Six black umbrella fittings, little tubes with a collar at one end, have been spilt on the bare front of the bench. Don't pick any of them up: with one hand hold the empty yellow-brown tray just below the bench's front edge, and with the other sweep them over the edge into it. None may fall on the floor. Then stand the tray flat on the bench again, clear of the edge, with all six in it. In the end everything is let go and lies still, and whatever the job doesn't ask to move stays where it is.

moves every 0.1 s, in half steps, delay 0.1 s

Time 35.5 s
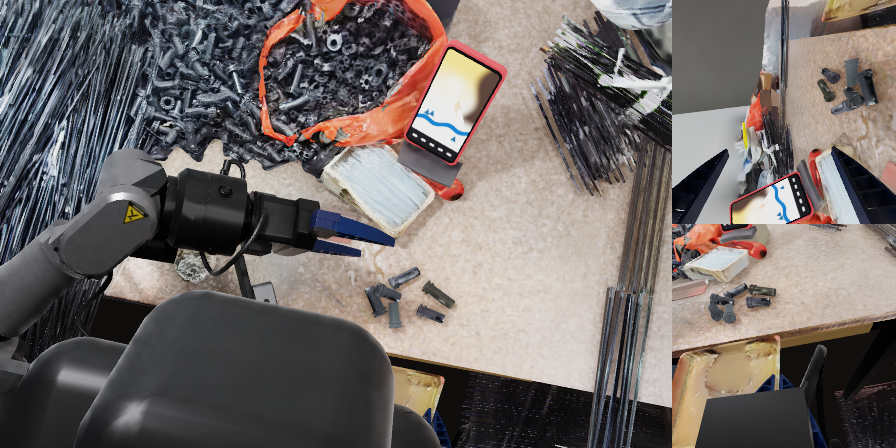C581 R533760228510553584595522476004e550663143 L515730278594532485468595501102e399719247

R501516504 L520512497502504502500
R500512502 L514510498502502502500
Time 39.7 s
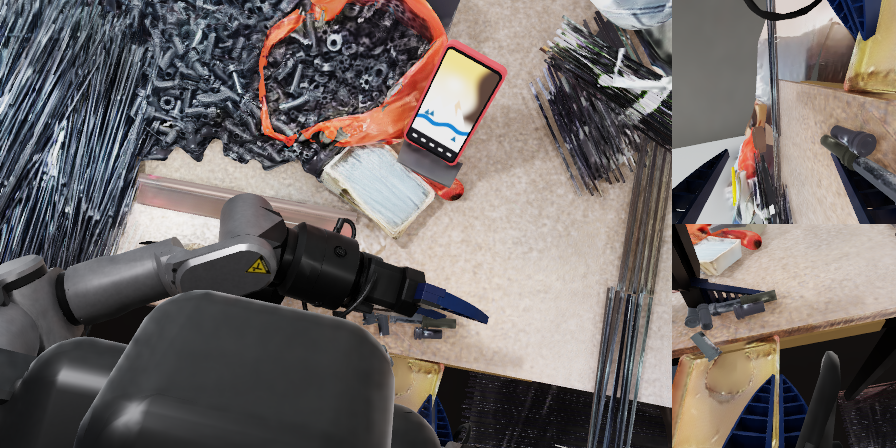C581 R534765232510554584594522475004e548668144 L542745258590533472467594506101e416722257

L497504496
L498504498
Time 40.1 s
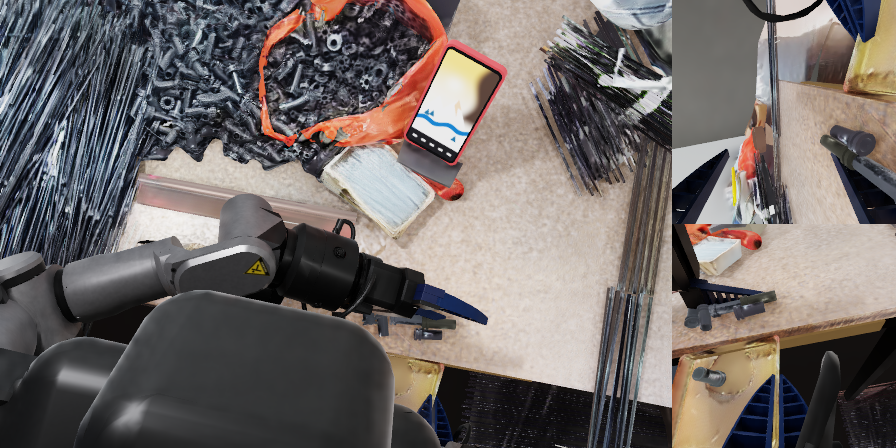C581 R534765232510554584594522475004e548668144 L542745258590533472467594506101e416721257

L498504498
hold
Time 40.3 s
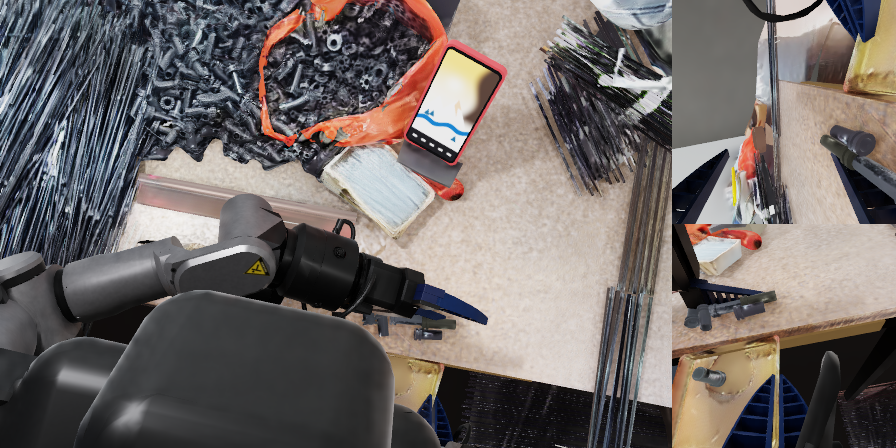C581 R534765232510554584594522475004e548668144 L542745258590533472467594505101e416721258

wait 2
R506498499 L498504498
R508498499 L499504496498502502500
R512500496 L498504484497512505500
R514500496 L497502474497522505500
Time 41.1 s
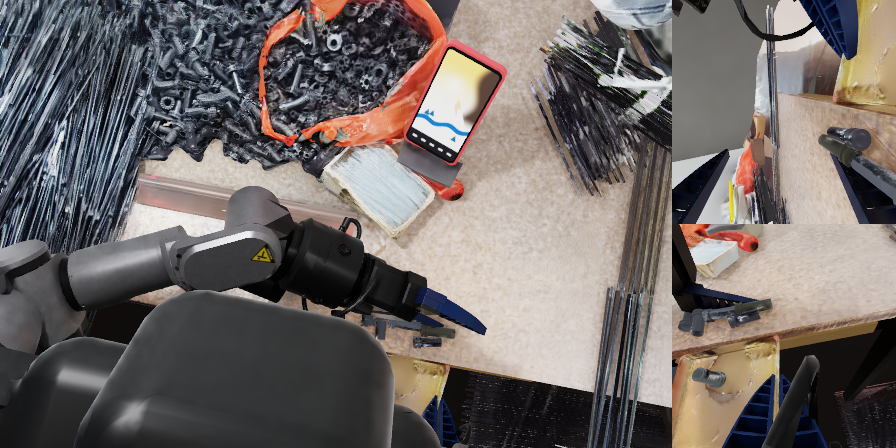C581 R536765231510554584594522475004e550667144 L542745254586534462466594507101e418720261

R502502500 L499502464493534505500
R500502500 L499502466493534505500
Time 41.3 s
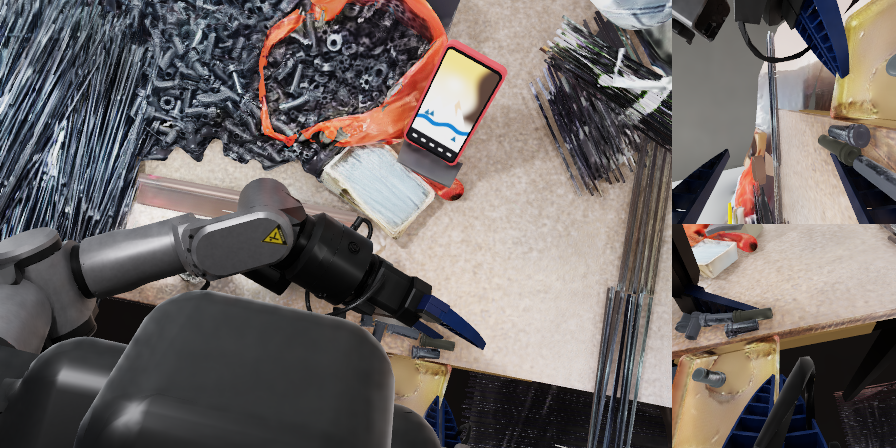C581 R536765231510554584594522475004e550667144 L541745250580534451466593509101e422719265

R490502501 L498502470495526505500
R482502502 L497502474495518505500e524484525
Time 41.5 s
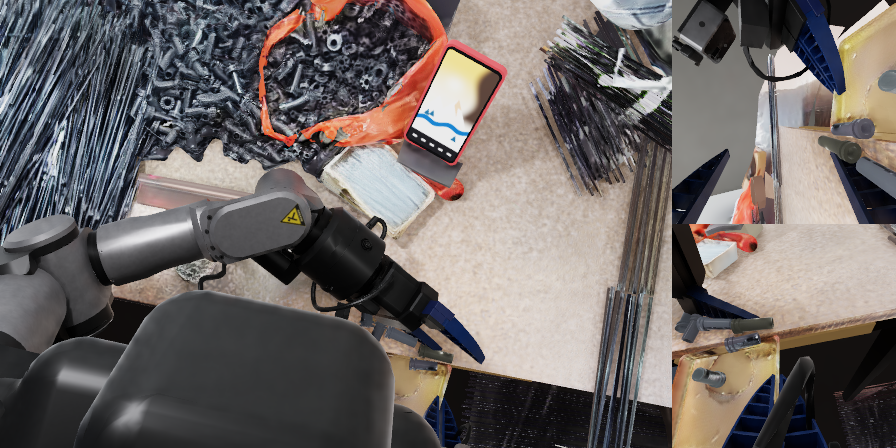C581 R536765231510554584594522475004e550667144 L541745246573534441465593510101e427717268

R470500504 L494502483493498505500e487494510
R463500507 L491504495495480505500
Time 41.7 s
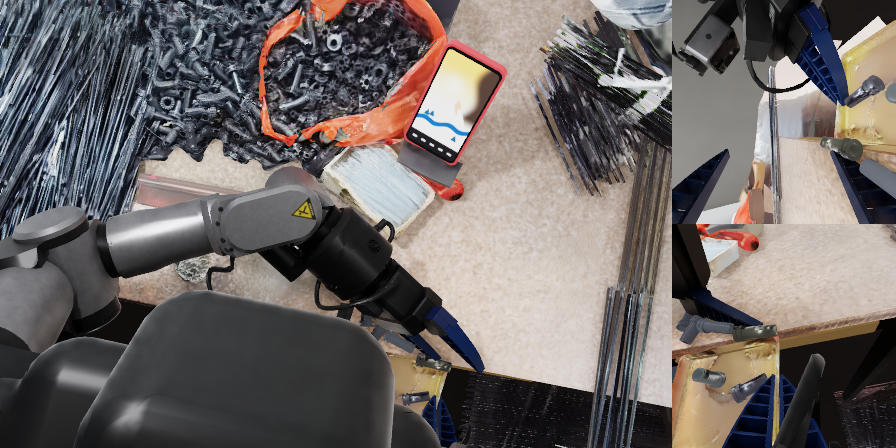C581 R535765232510554584594521475004e548668144 L541745244570533437464593509101e428716269

R469500506 L486504498495470505500
R476500503 L484502500493466505500
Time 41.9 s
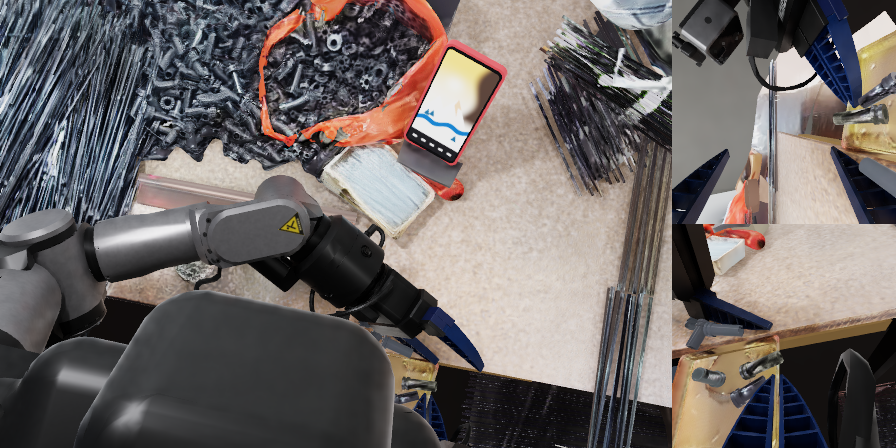C581 R532765232510554584594521475004e546669143 L540745244575533443462592504101e423717268

R486500502 L484504498489466506500
R492500501 L485504494487468506500
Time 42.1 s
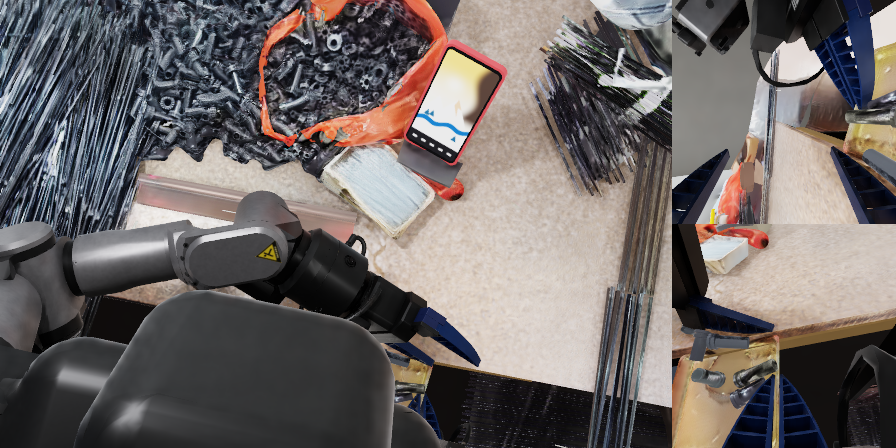C581 R530765232510554584594521475004e545669143 L539745245581533452460591495101e417718264

R494500501 L488504489485478506500
R494500501 L492504487485484506500
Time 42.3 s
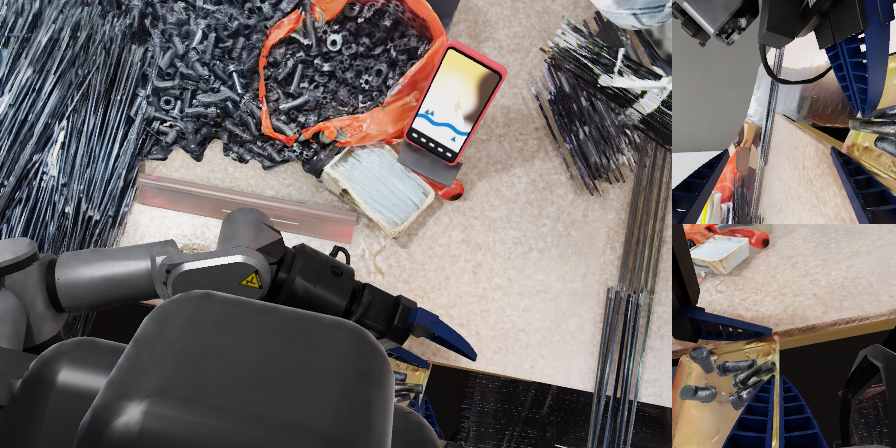C581 R530765233510554584594522475004e545669143 L538745244585533460459590486101e413719260

R496500501 L495490497490490503500
R496500501 L494474501
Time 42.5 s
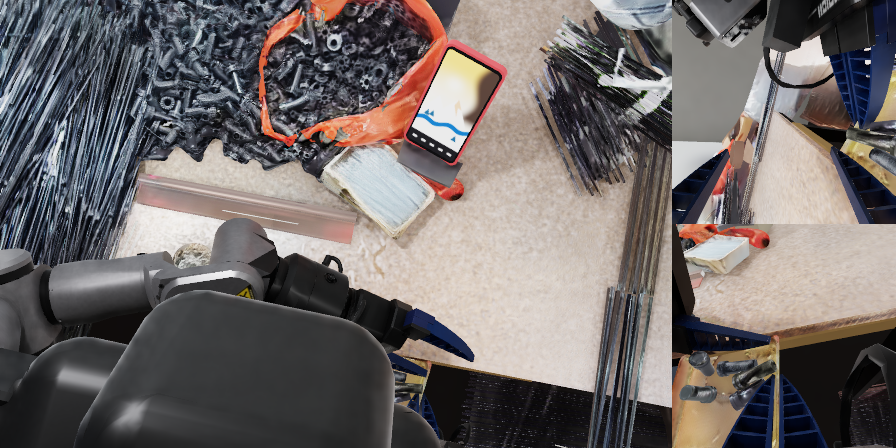C581 R530765233510554584594521475004e544669143 L537745243586533462457588480101e411720258

R496500501 L486450518
R496500501 L476438530
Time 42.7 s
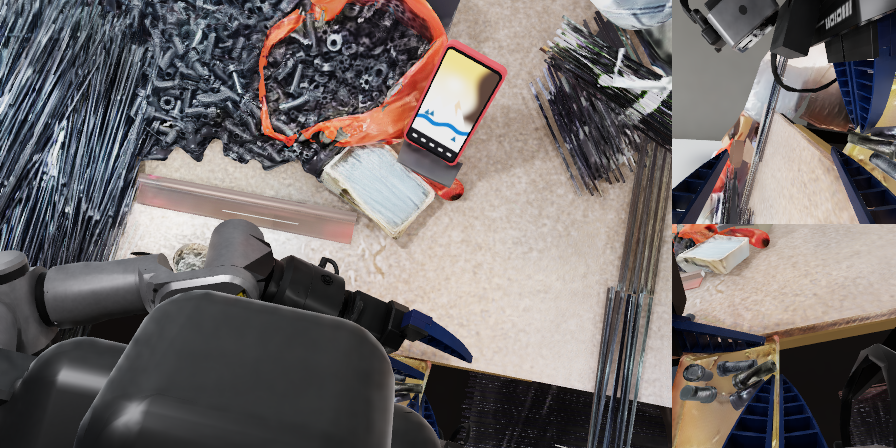C581 R530765233510554584594521475004e544669143 L536742243586533462457588478102e410720258

L485456524
L477462527
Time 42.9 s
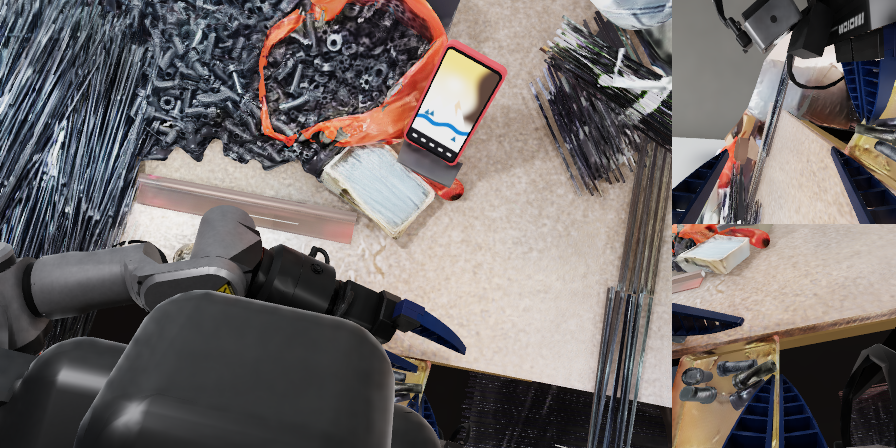C581 R530765233510554584594522475004e544669143 L533737246587533462457588478102e407718260

L462458533
L458452544
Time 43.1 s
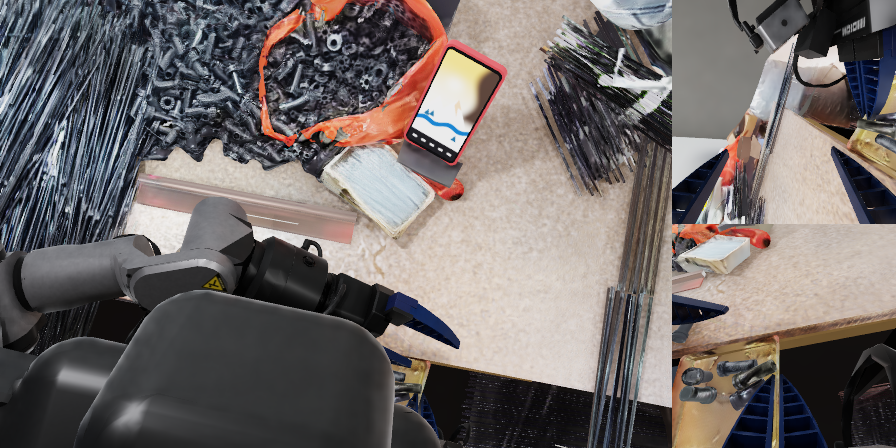C581 R529765233510554584594522475004e544669143 L530734248586533462457588478102e405716262

L475468528
L475468528
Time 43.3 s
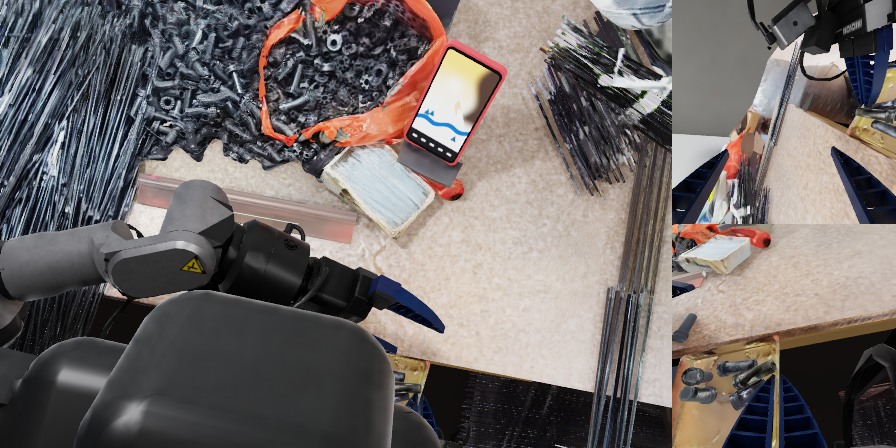C581 R529765233510554584594522475004e544669143 L526731252587533462457588478102e401714264

L464460531
L455454542
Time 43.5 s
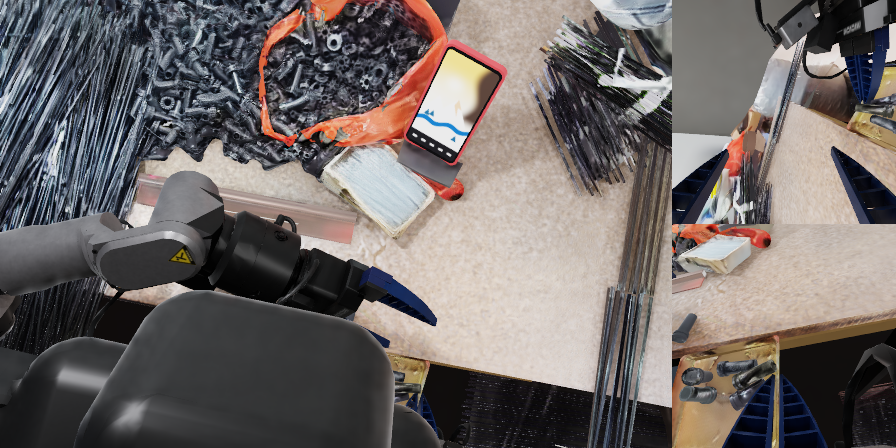C581 R529765233510554584594522475004e544669143 L523728254587533462457588478102e399712265

L472468528
L472468530
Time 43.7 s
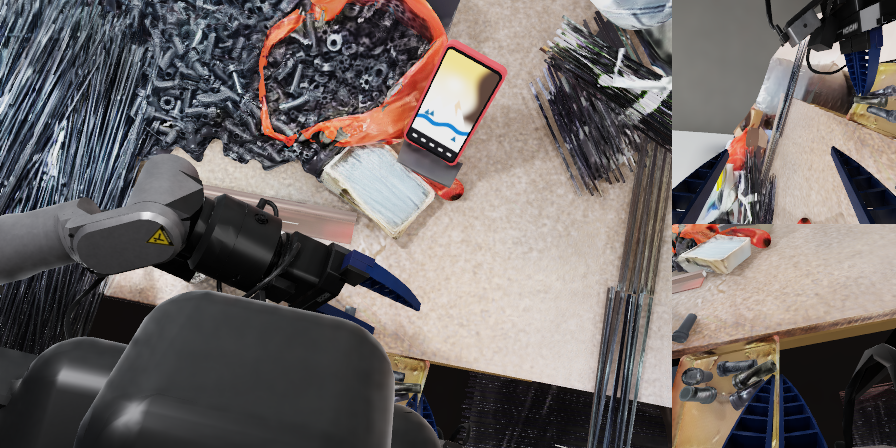C581 R529765233510554584594522475004e544669143 L519724258587533462457588478102e395709266

L462458533
L456452544
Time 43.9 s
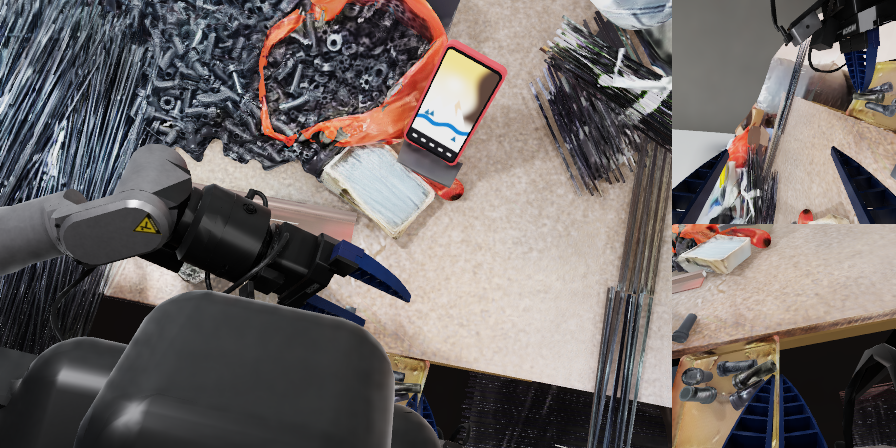C581 R529765233510554584594522475004e544669143 L515721260587533462457588478102e392707267

L472468528
L475472526
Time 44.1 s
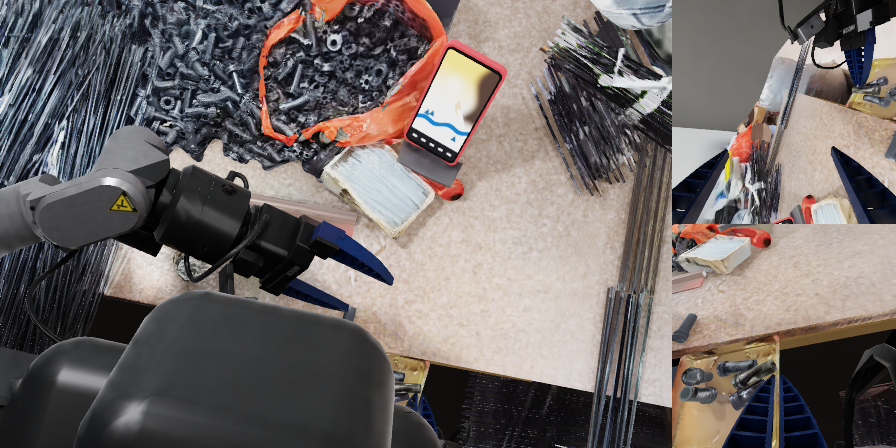C581 R529765233510554584594522475004e544669143 L511717264587533462457588478102e389704268

L473468524
L473470528
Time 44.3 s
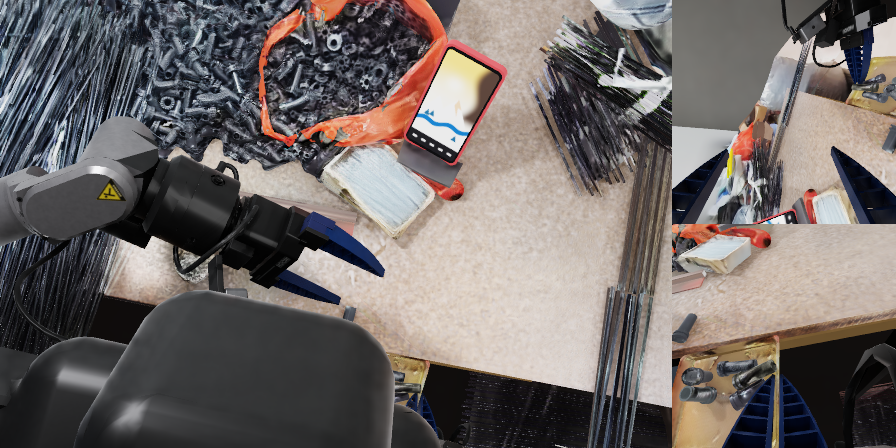C581 R529765233510554584594522475004e544669143 L508715266587533462457588478102e387702268

L479474521
L482480519
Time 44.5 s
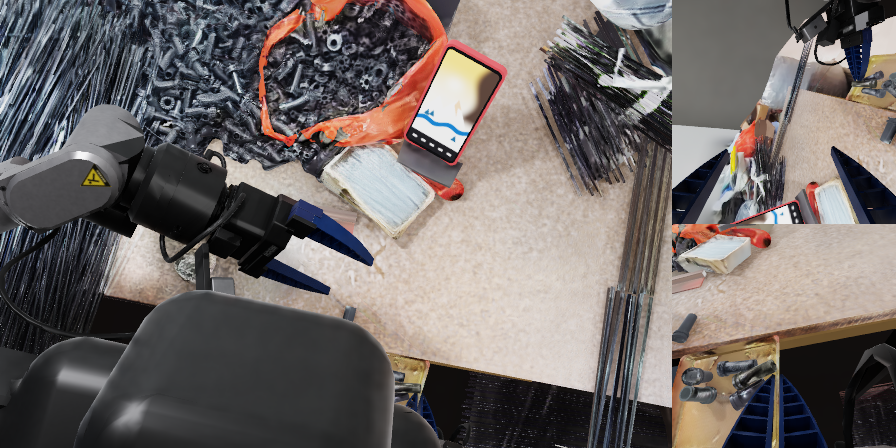C581 R529765233510554584594522475004e544669143 L506712268587533462457588479102e386700268

L488484514e497500496
L491486511e499502496
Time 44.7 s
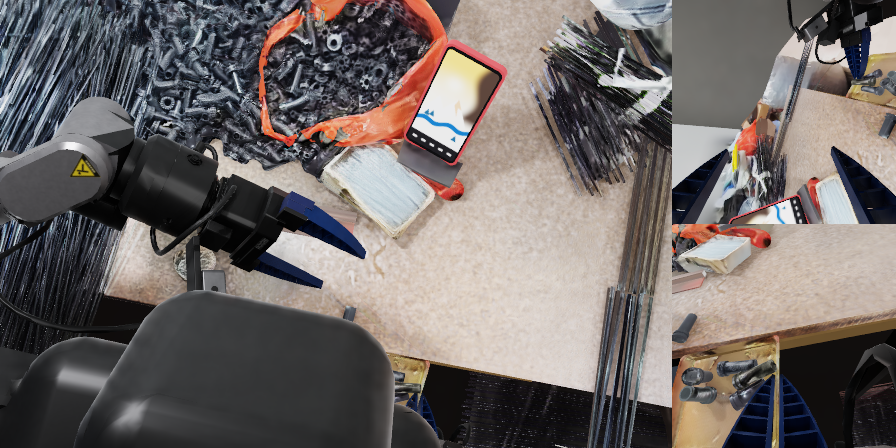C581 R529765233510554584594522475004e544669143 L504711270587533462457588479102e385699268

L493486511
L493488509
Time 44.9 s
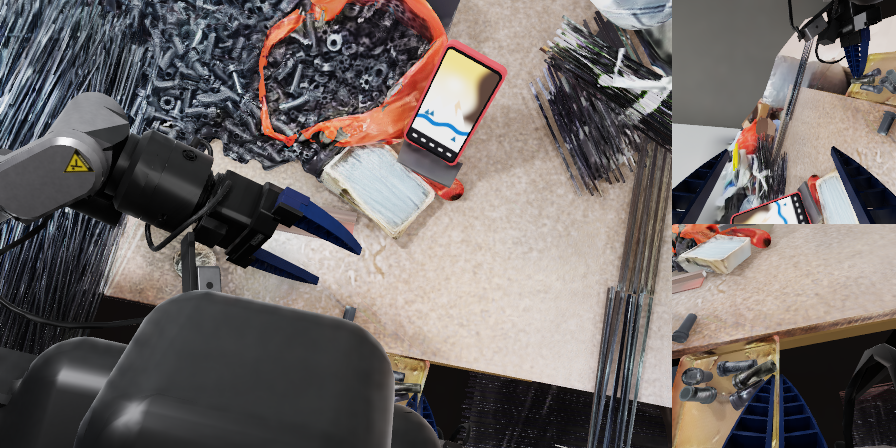C581 R529765233510554584594522475004e544669143 L503710271587533462457588479102e385699268

L493490509
L493490509
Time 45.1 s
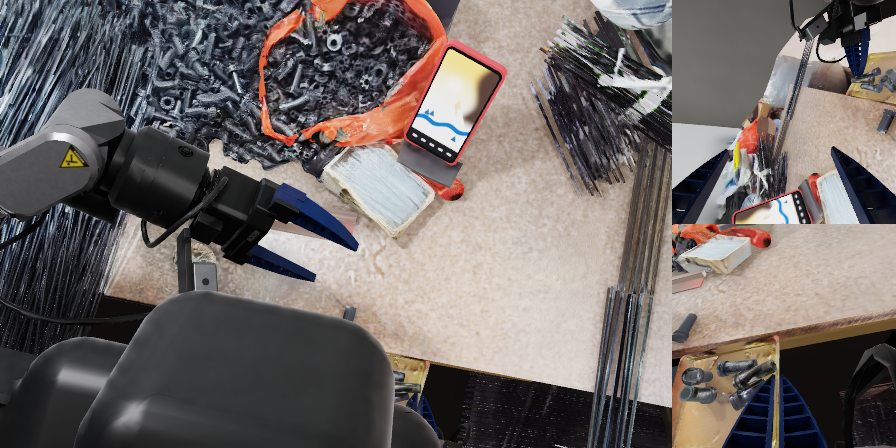C581 R529765233510554584594522475004e544669143 L502709271587533462457588479102e384699268

L493490509
L495490507
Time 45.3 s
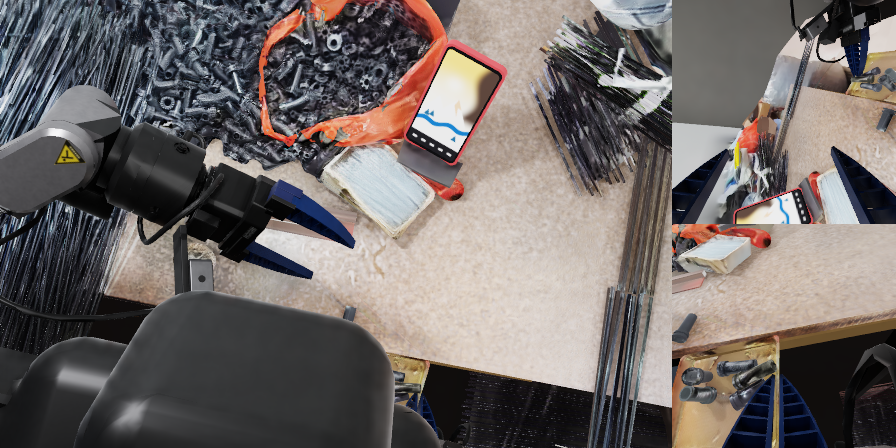C581 R529765233510554584594522475004e544669143 L501708272587533462457588479102e384698268

L499492504
L500496502
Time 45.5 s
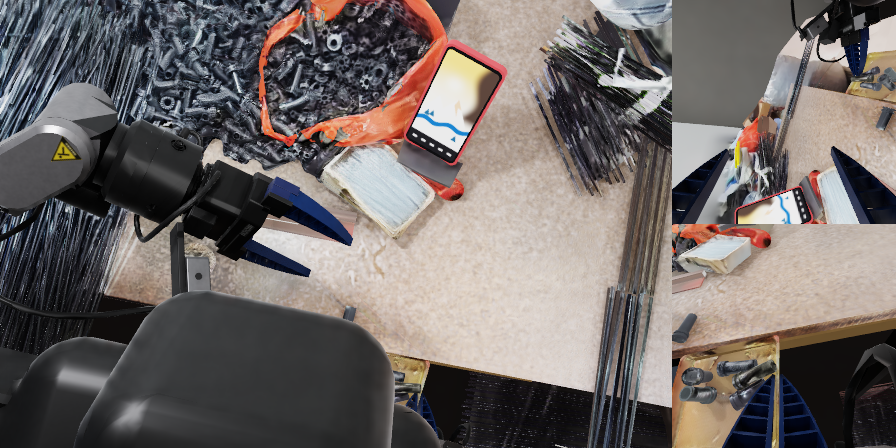C581 R529765233510554584594522475004e544669143 L501708273587533462458588479102e383698268

L500496502
L500496502
L502496502
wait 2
R498500500 L506512497504498499500
R496500501 L509526493510498499500
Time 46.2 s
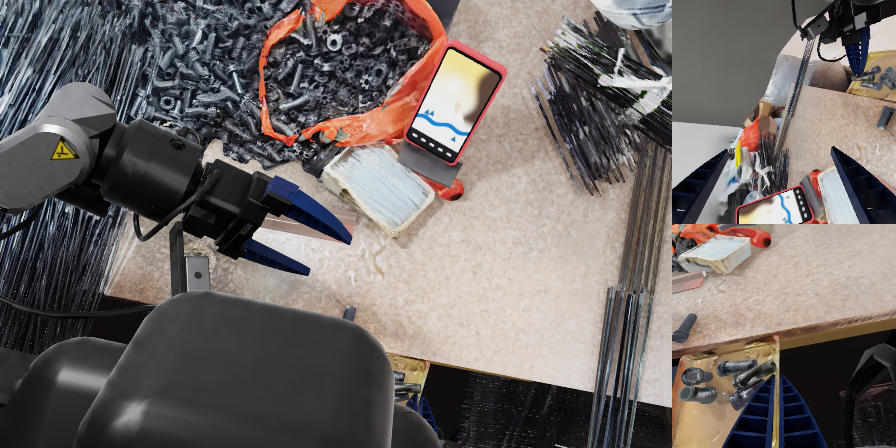C581 R529765233510554584594522475004e544669143 L501708273587533463458588479102e383698268

R492500501 L514548482516498496500
R490500501 L517562479519496493500
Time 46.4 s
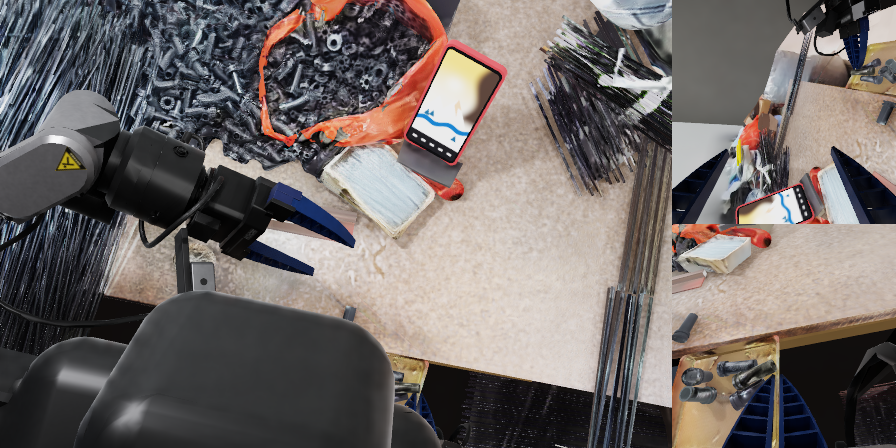C581 R529765233510554584594522475004e544669143 L502711273588534466459590483102e383700266

R490498501 L515558480514496496500
R490498499 L515558480514496496500
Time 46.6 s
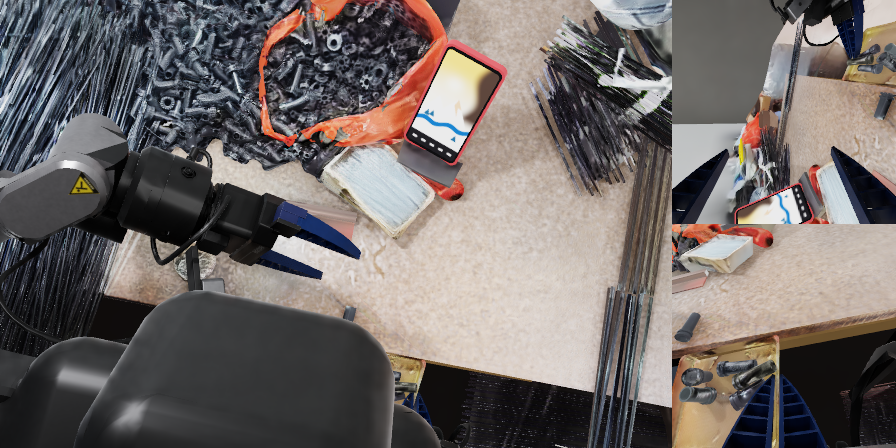C581 R528765233510554584594522475004e543669143 L504718271589534470461592489102e383702262

R490500499 L517562479520494495500
R490500499 L517564477518494496500
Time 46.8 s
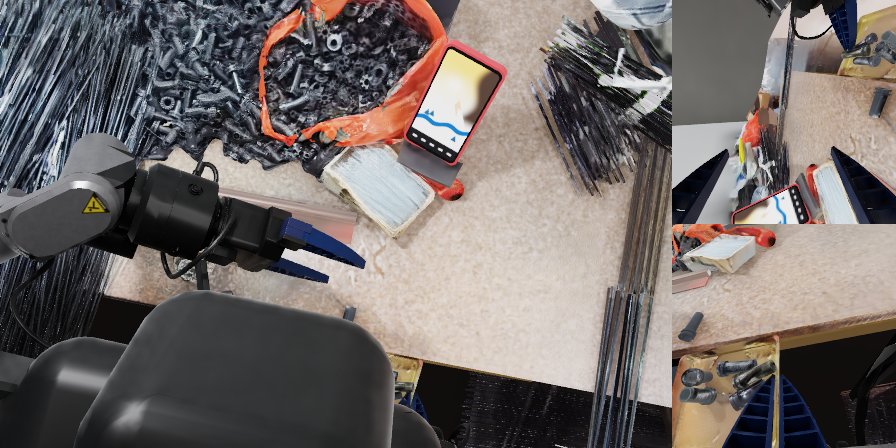C581 R527765233510554584594522475004e543670143 L506724270590535474463593495102e384705258

R490500499 L521562477516496496500
R490500499 L524566481514496496500
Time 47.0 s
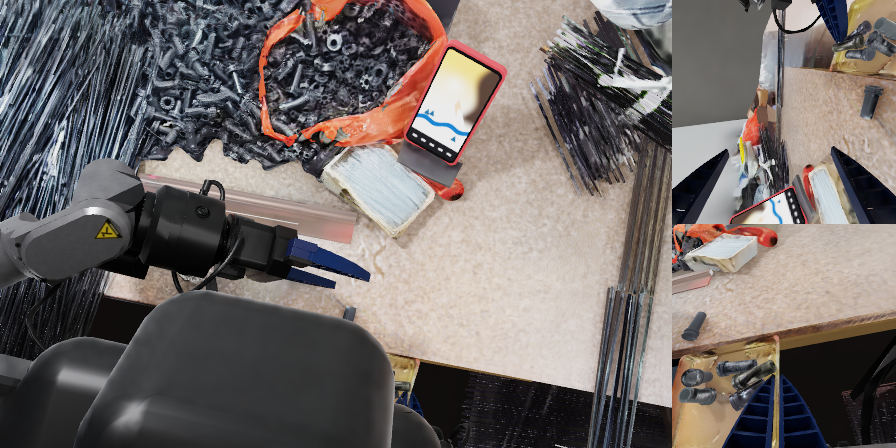C581 R526765233510554584594522475004e542670143 L508730268591535478465594501102e384708254

R492500499 L520550483510498497500e519528461
R494500499 L524542487e527528474
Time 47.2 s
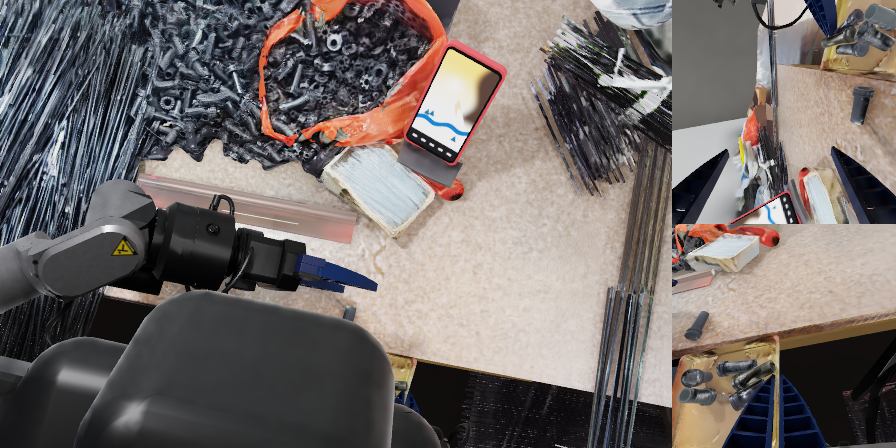C581 R525765233510554584594522475004e541670143 L510736266592534481466594506102e386711250

R494500499 L533542489502498500500
R496500499 L539534489
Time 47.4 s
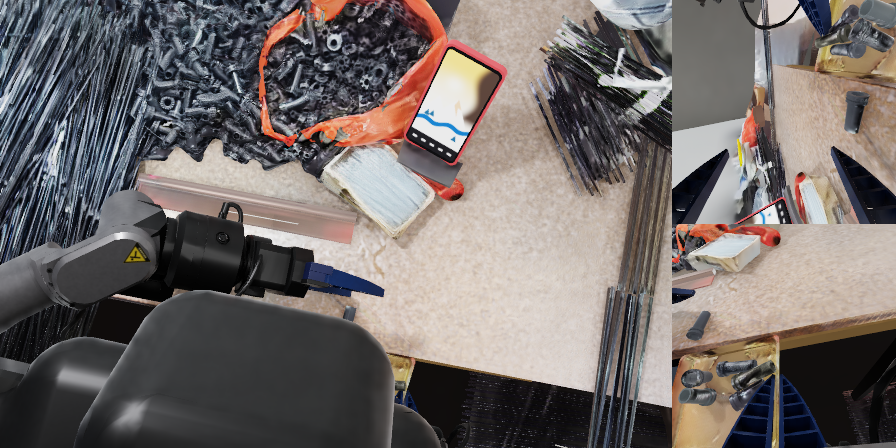C581 R524765234510554584594522475004e541670143 L513740265592534482466594507102e389714248

L543522486
L545510490
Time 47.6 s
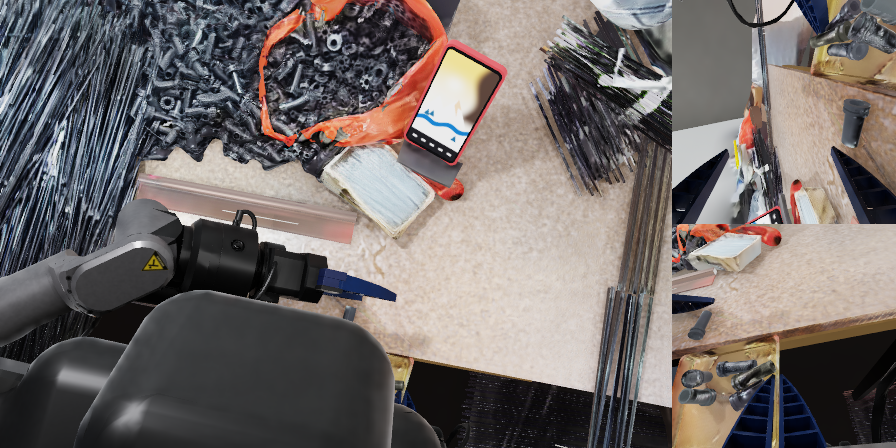C581 R524765234510554584594522475004e540670143 L516743264592535483466594507102e393716247

L545506490
L535502487498502500500
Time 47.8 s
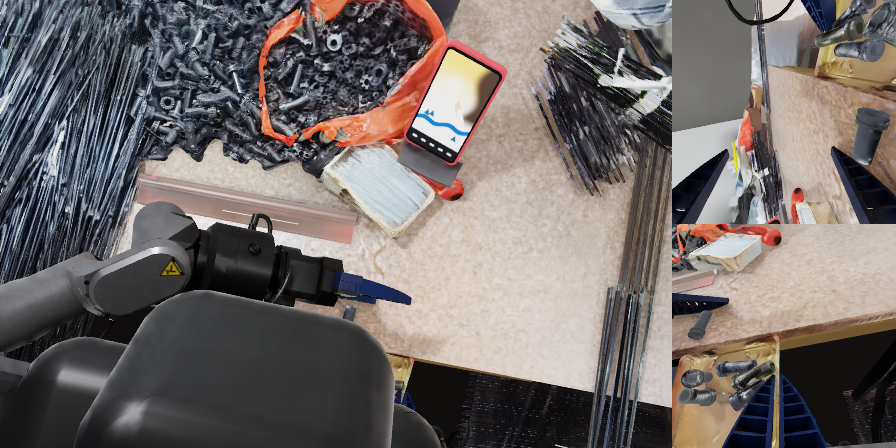C581 R524765234510554584594522475004e540670143 L521744263592535483466594507102e396718247

L522502485496502501500
L513502478490504501500
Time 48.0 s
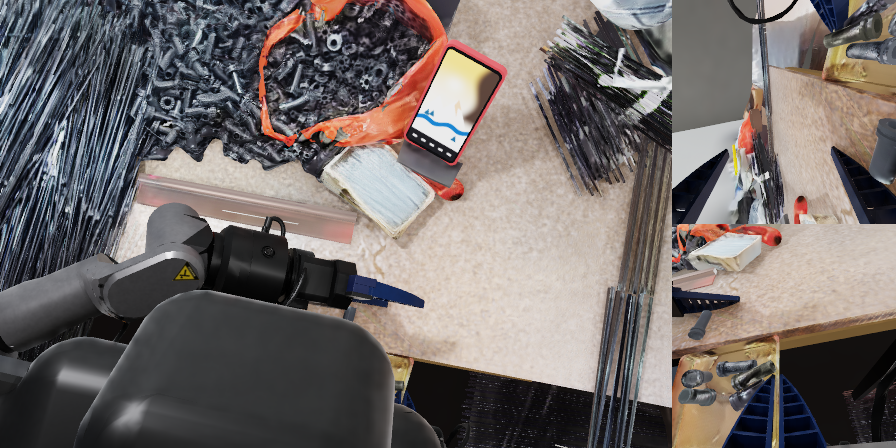C581 R524765234510554584594522475004e540670143 L524745262592534482466594506102e399719248

L510502470486506504500
L509502464484508504500
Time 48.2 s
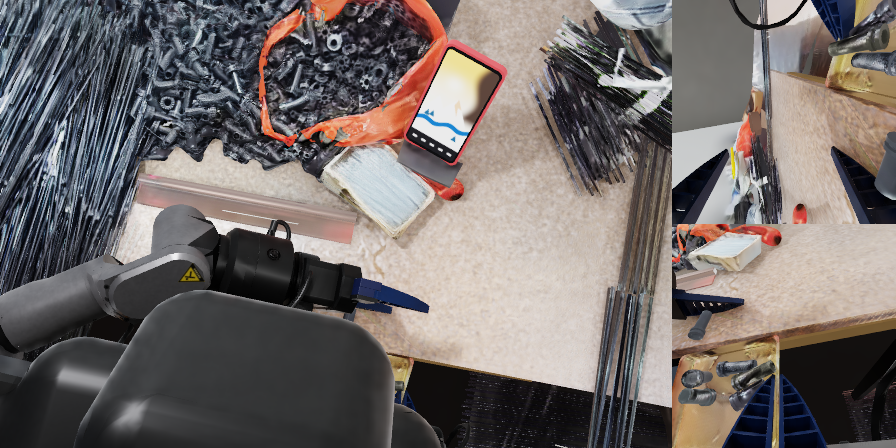C581 R524765234510554584594522475004e540670143 L525745260592534479465594502102e400720248

L509502464484508504500
L507502463482506504500
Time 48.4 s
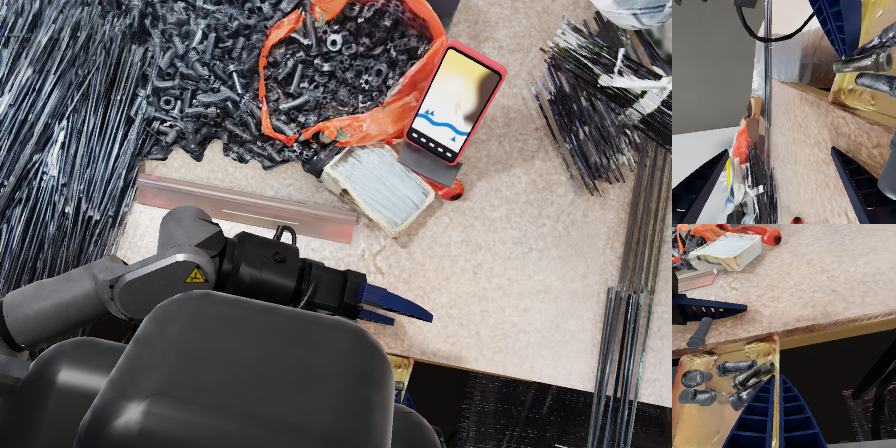C581 R524765233510554584594522475004e540670143 L526745257591534475464593498101e402720248

L507502463482506504500
L508502467480506505500
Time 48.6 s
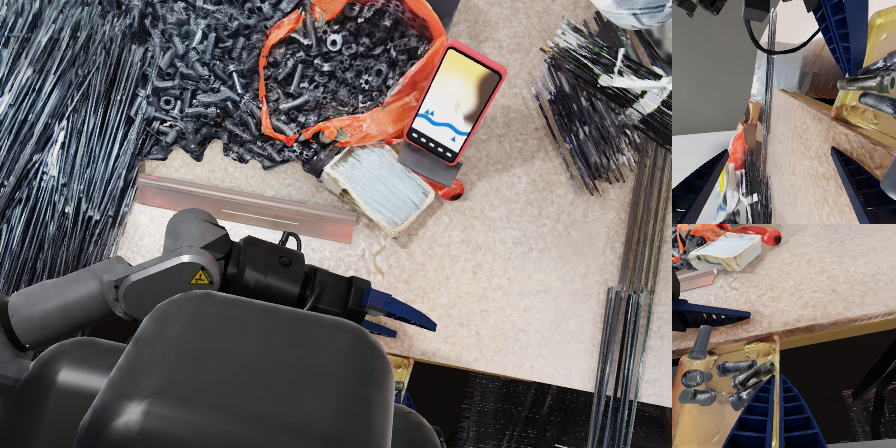C581 R524765233510554584594522475004e540670143 L527745253590534471463593493101e403721248

L506504471479506507500
L504502481481504507500
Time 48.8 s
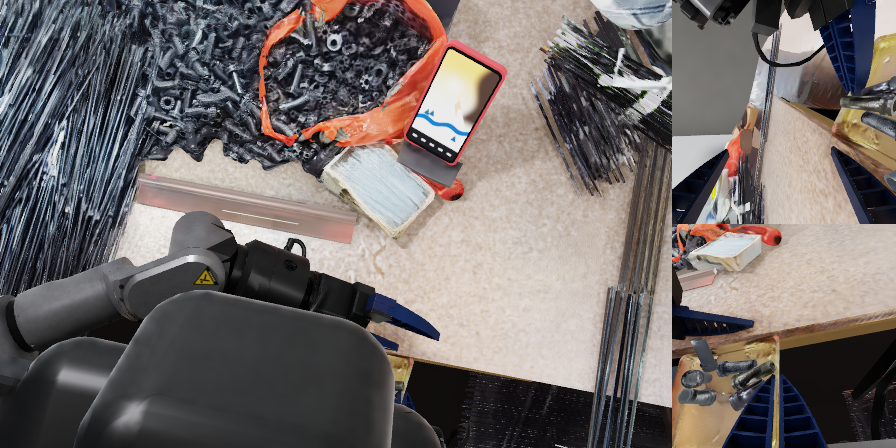C581 R524765233510554584594522475004e540670143 L528745250588533467461591487101e404721249

L501502490482502504500
L498486500490500503500
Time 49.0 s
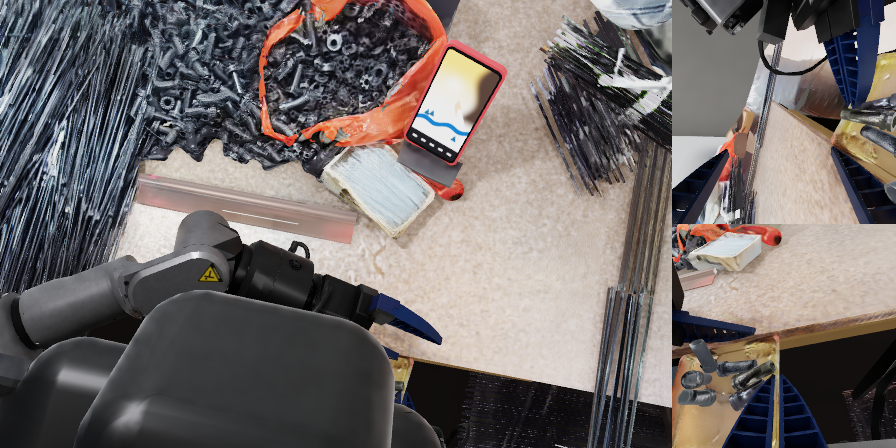C581 R524765233510554584594522475004e540670143 L528745248587533464459589481101e405721249

L495470507
L482452519
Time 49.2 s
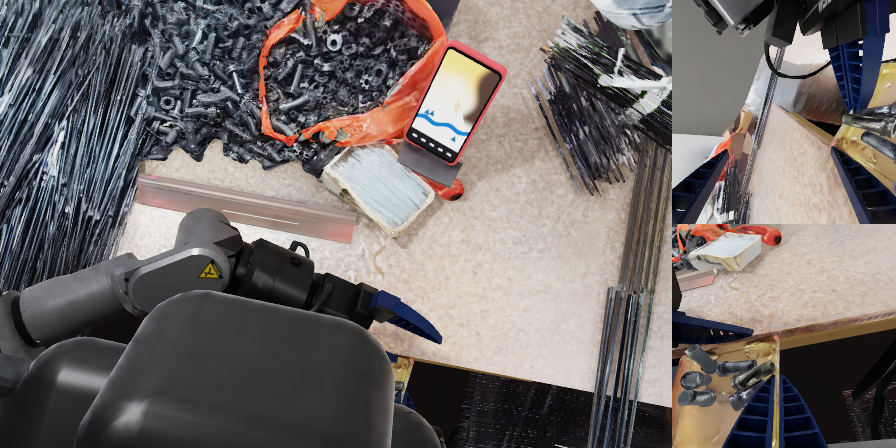C581 R524765233510554584594522475004e540670143 L528743249587532463458588478102e405721250

L469446526
L477462521
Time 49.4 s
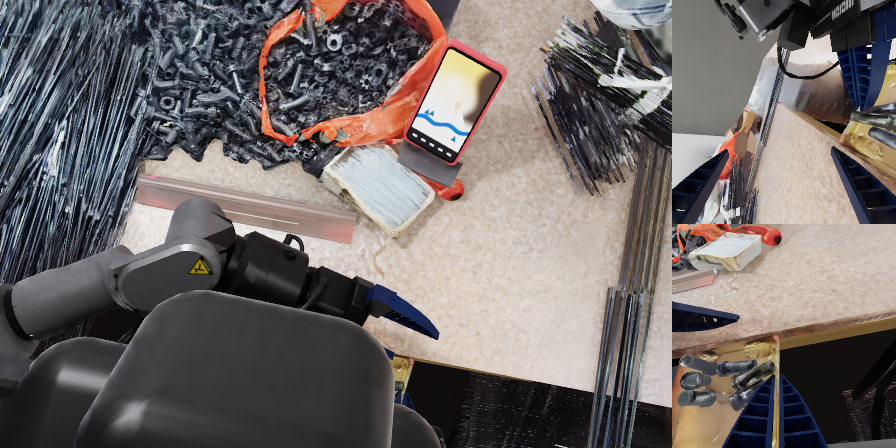C581 R524765233510554584594522475004e540670143 L525738250587533463458588478102e403720252

L471468522
L459464528
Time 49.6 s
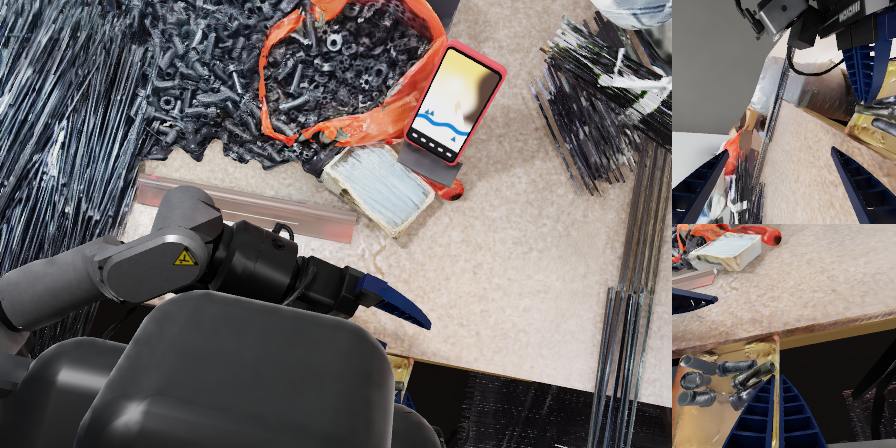C581 R524765233510554584594522475004e540670143 L523734253587532463458588478102e401718254

L454458536
L452458535
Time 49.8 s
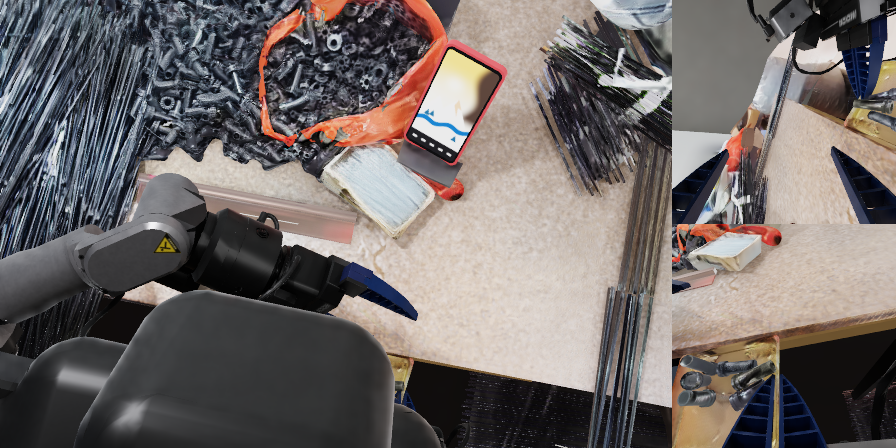C581 R524765233510554584594522475004e540670143 L518730256587532463458588478102e397716255

L450460535
L451460537
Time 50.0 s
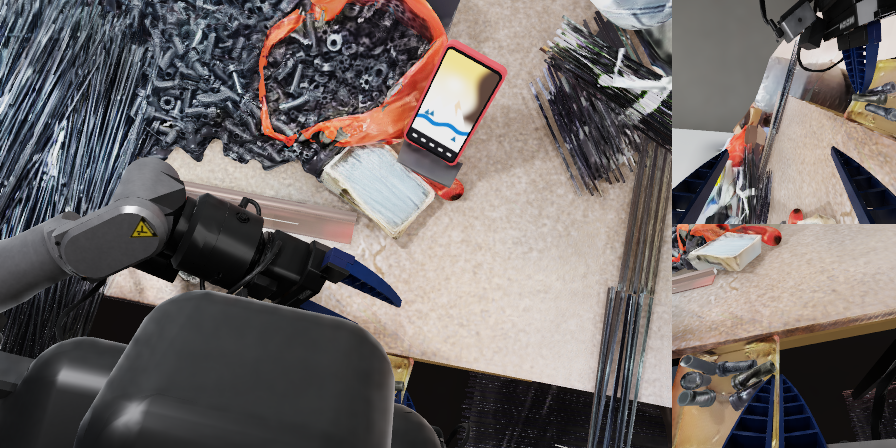C581 R524765233510554584594522475004e540670143 L513726259587532463458588478102e394713257

L471476524
L471476522
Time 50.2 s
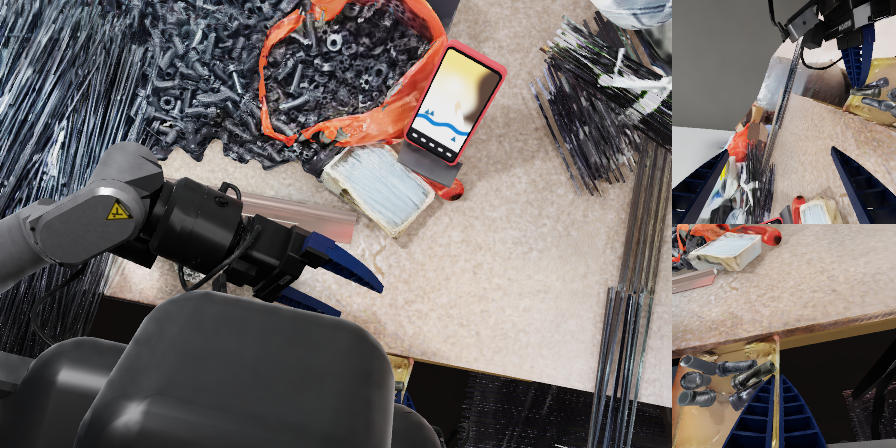C581 R524765233510554584594522475004e540670143 L509722262587532463458588478102e390711258

L459464526
L453460537
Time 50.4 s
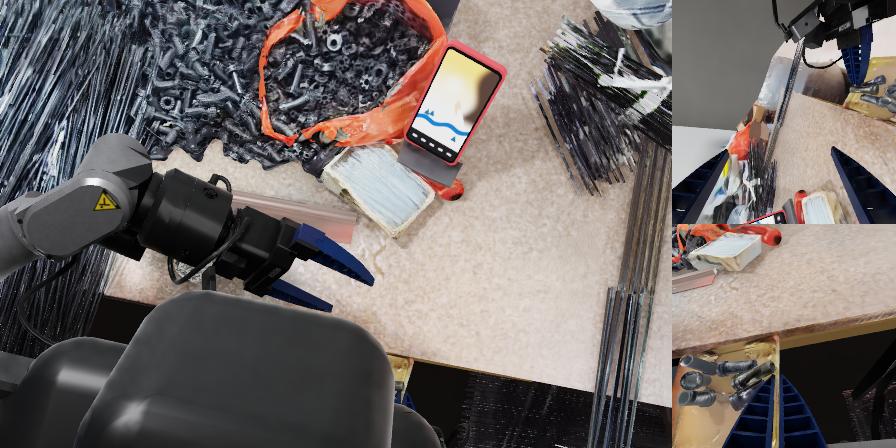C581 R524765233510554584594522475004e540670143 L506720264587532463458588478102e388709259

L471476524
L476480519
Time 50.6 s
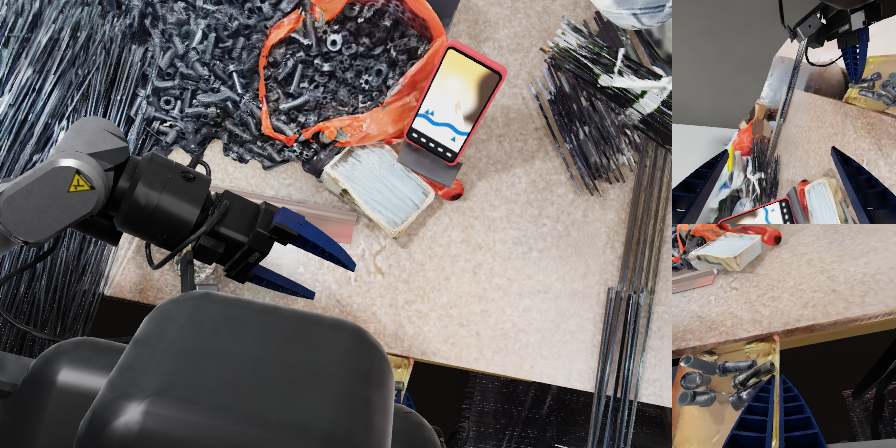C581 R524765233510554584594522475004e540670143 L501716267587532463458588478102e385706260

L472476520e490492501
L471476524e490492501
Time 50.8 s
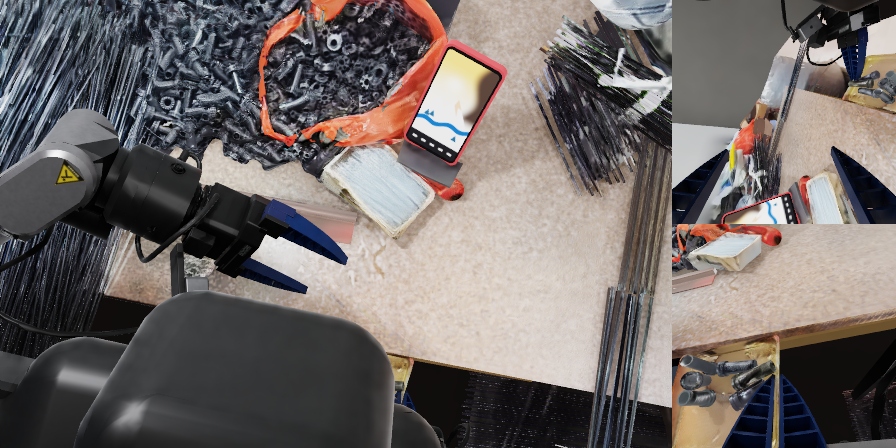C581 R524765233510554584594522475004e540670143 L499714269587533463458588479102e384705260

L476480519
L480486515
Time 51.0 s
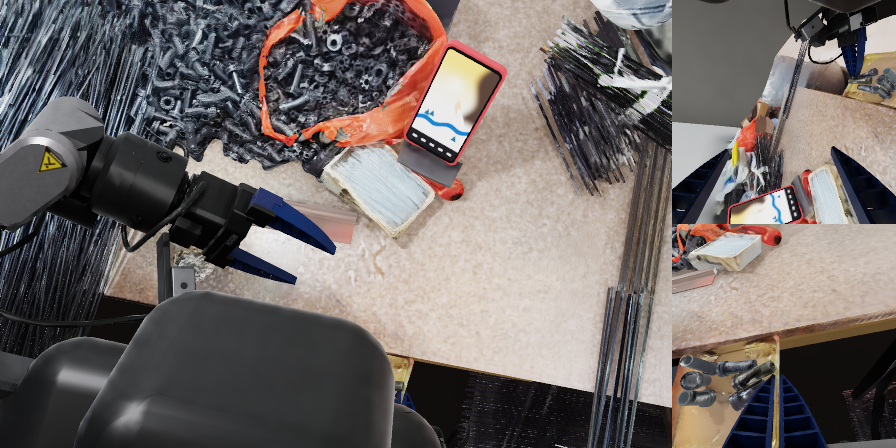C581 R524765233510554584594522475004e540670143 L496711271587532463458588479102e383704260

L485490510
L489492508
